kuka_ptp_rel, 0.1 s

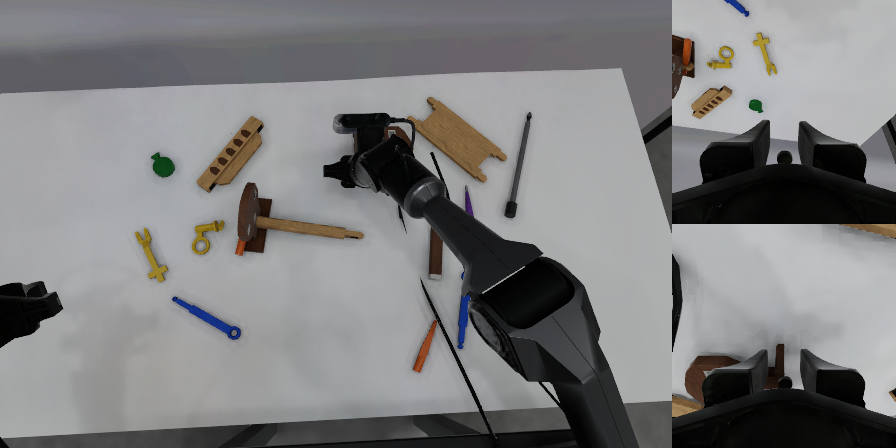R joints 23 153 -120 -5 41 30, 519 -33 32, 36 10 -93, -3 99 10, 31. L joints 12 62 -48 1 48 -1, 263 367 285, 49 10 -87, -23 97 -2, 24. Camera 177 18 774, 31 -1 -95, -3 -100 0

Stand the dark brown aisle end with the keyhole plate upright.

R: PTP_REL {A1 0.06, A2 0.13, A3 -0.42, A4 -0.08, A5 0.59, A6 0.01}
R: GRIP(0.0)
L: GRIP(24.8)
